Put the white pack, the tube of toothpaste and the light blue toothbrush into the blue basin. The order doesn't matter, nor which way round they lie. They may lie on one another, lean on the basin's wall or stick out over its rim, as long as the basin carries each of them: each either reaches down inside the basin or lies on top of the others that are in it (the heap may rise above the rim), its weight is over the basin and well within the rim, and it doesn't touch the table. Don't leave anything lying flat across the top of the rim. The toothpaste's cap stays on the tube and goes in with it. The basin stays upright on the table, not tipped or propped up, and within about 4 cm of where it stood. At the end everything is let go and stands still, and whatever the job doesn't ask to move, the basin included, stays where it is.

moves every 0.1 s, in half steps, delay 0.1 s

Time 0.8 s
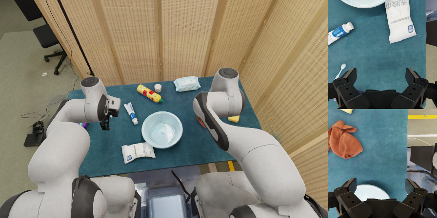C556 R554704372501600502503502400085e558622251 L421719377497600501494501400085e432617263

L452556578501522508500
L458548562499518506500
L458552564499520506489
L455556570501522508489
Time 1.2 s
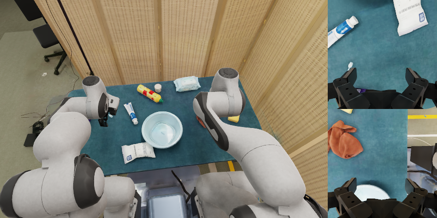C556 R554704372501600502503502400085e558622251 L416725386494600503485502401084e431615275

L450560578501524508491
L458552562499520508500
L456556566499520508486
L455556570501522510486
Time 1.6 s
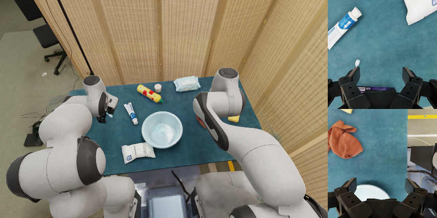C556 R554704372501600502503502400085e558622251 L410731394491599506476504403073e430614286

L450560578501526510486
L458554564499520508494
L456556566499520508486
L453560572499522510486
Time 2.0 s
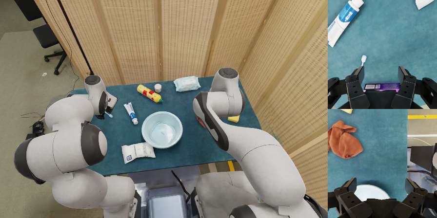C556 R554704372501600502503502400085e558622251 L405737403488599508466504406058e429615298

L450562578501524510489
L458556564501520508500
L458558566499520508489
L455560570499520510489
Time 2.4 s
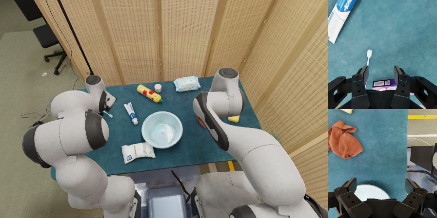C556 R554704372501600502503502400085e558622251 L400744412485598511458504410045e428618309

L450564580501522510488
L457556568501518508500
L455562568499518508500
L455566568499518510500
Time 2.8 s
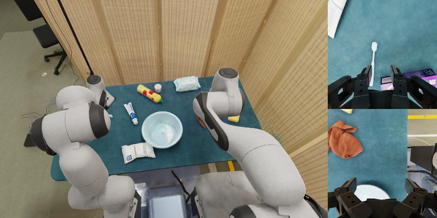C556 R554704372501600502503502400085e558622251 L395750420483598513450503413034e426622319

L453568572499518510500
L460562564499516508500
L465564555499512506500
L470560545500508504500
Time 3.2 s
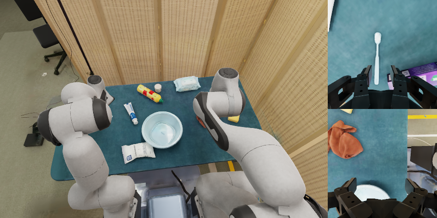C556 R554704372501600502503502400085e558622251 L390757428480597514444501417034e424628329

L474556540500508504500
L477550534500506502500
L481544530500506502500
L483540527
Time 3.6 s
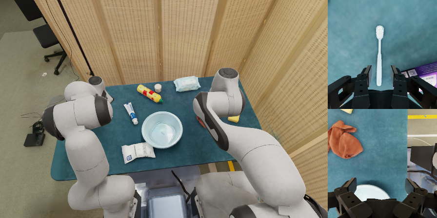C556 R554704372501600502503502400085e558622251 L387763432480597514443500418034e423633335

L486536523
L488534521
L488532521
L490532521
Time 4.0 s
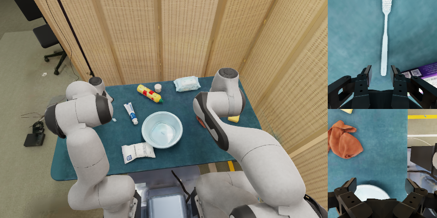C556 R554704372501600502503502400085e558622251 L385766434479597514442499418034e422635338

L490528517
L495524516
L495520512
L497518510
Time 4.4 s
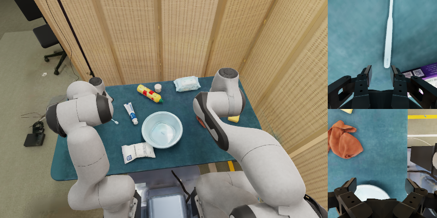C556 R554704372501600502503502400085e558622251 L384768435479597514442499418034e422637339

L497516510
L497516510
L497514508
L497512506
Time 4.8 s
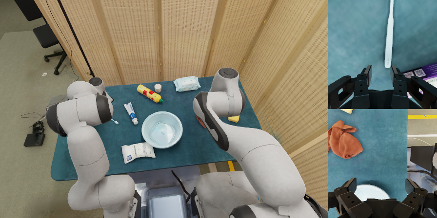C556 R554704372501600502503502400085e558622251 L384769436479597514442499419034e421637340

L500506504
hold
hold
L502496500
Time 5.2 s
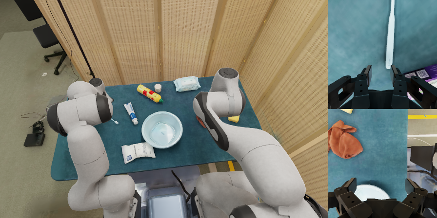C556 R554704372501600502503502400085e558622251 L384770437479597515441500419034e421639341

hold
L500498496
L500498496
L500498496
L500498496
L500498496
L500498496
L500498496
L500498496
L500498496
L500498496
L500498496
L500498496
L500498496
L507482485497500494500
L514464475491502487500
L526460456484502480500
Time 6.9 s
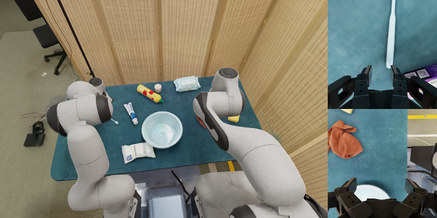C556 R554704372501600502503502400085e558622251 L384770437480597514441500419034e420638340

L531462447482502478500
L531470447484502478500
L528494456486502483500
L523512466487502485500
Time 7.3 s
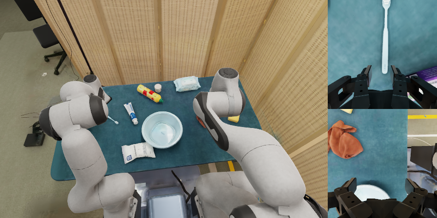C556 R554704372501600502503502400085e558622251 L387765431490599508440500420034e418634336

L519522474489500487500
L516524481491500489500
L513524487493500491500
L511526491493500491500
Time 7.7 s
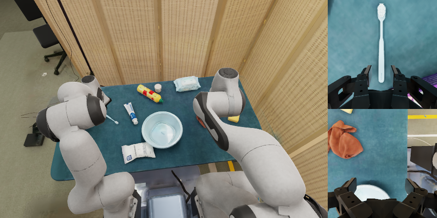C556 R554704372501600502503502400085e558622251 L389766427495600503440500420034e417633335

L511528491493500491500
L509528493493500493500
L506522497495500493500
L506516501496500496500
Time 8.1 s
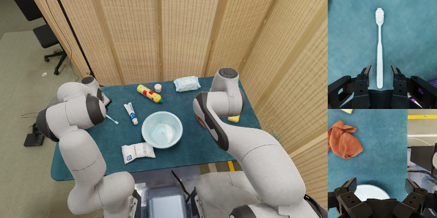C556 R554704372501600502503502400085e558622251 L390769425498600501440500420034e417634335

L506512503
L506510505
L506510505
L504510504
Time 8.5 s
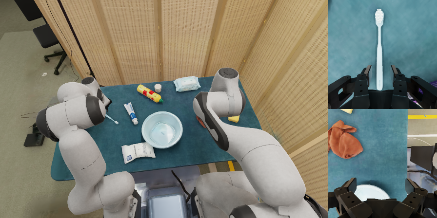C556 R554704372501600502503502400085e558622251 L391769425499600501440500420034e416634335

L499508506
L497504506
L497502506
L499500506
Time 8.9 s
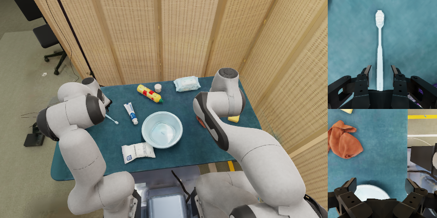C556 R554704372501600502503502400085e558622251 L391770425499600500440500420034e416635336

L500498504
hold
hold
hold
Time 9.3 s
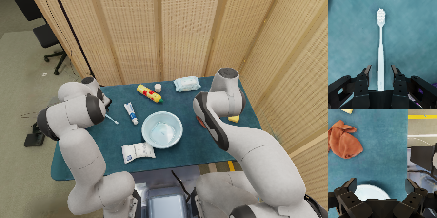C556 R554704372501600502503502400085e558622251 L391770426500600500440500420034e416635337

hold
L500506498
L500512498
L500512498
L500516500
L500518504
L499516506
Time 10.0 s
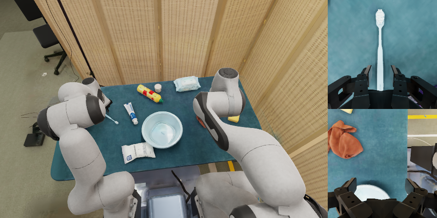C556 R554704372501600502503502400085e558622251 L391772425500600499440499420034e415636337

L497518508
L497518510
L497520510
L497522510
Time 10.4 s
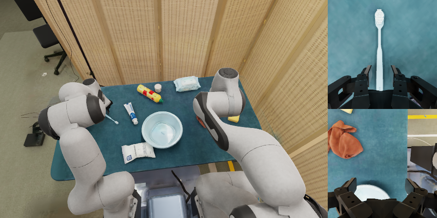C556 R554704372501600502503502400085e558622251 L391774425500600498440498420034e415637338

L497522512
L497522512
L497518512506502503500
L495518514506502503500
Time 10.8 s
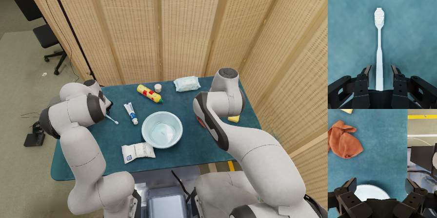C556 R554704372501600502503502400085e558622251 L391777424501600497440498420034e415639340

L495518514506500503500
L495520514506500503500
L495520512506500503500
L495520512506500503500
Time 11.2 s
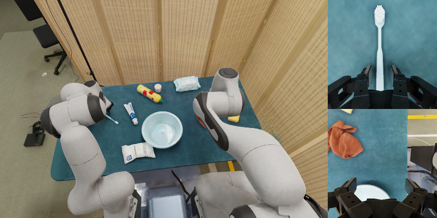C556 R554704372501600502503502400085e558622251 L391779425501600497440498420034e414640341

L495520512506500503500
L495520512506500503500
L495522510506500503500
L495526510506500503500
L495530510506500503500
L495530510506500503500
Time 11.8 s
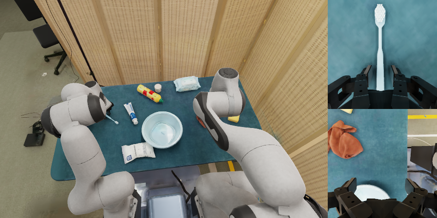C556 R554704372501600502503502400085e558622251 L392780425501600497440498420034e414641341

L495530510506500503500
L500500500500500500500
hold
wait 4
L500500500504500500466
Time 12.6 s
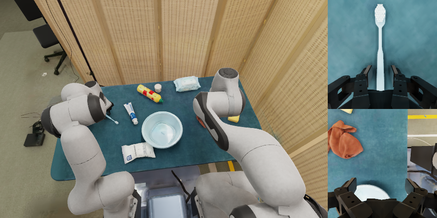C556 R554704372501600502503502400085e558622251 L391780425501600497440498420034e414641341

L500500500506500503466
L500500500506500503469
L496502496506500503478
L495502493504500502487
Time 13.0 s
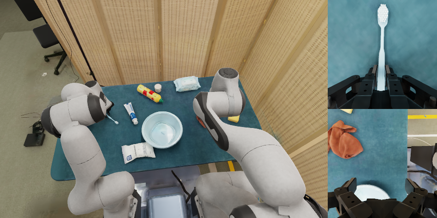C556 R554704372501600502503502400085e558622251 L392780426501600498440499420012e414641341

L495502493504500502489
L495502493504500502489
L497502494504500502489
L497502494
L497502494
L499478492
L501454490
L524420482502496504490
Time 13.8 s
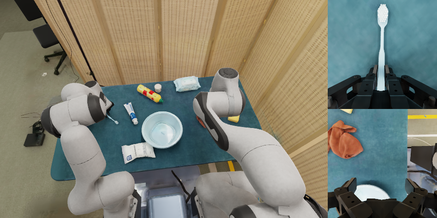C556 R554704372501600502503502400085e558622251 L392780426501600499440500420011e414640341

L547392472502494504490
L570390460499488506490
L585400450497482508490
L592418444495478510490
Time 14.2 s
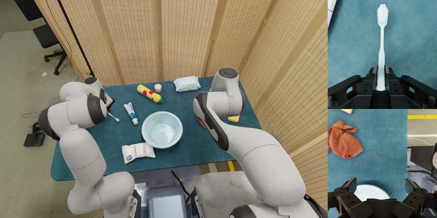C556 R554704372501600502503502400085e558622251 L397769426500600501441501419011e418634336

L565444448495482510490
L561456448495478512490
L559460447495474514490
L568458444495470516490
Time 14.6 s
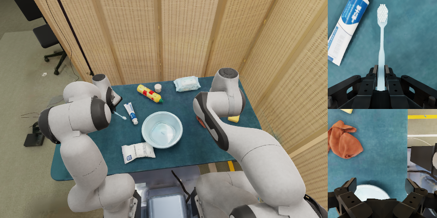C556 R554704372501600502503502400085e558622251 L409761422498600500448499414011e424628329

L553462453495478514490
L557458453497476516490
L557458451497472516490
L565456448496468518490
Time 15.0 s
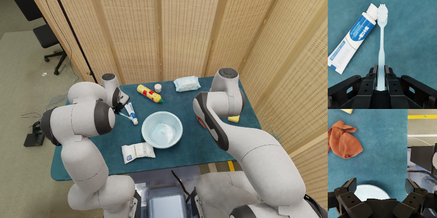C556 R554704372501600502503502400085e558622251 L420758418493600497458495409011e429625325

L550462457498474516490
L552460455498474516490
L557460453500470518490
L565456450500466520490
